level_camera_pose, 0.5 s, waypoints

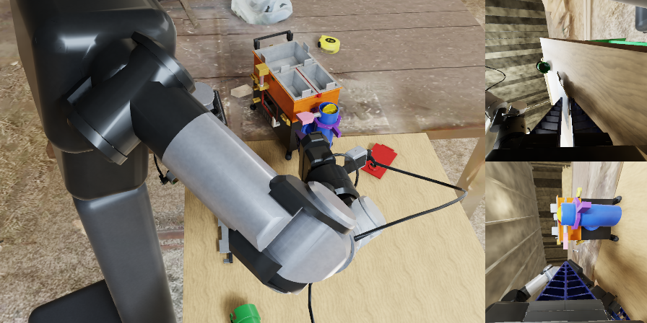R 122 710 760, -15 10 98, 5 99 -9, 0. L -41 868 661, 22 41 -88, -3 91 42, 17. Camera 895, 0 73 69, 100 0 0
R531678440485510598505599491000 L490717415522541412497591542017

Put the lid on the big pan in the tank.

R530678440 L490717415522541412497591542008
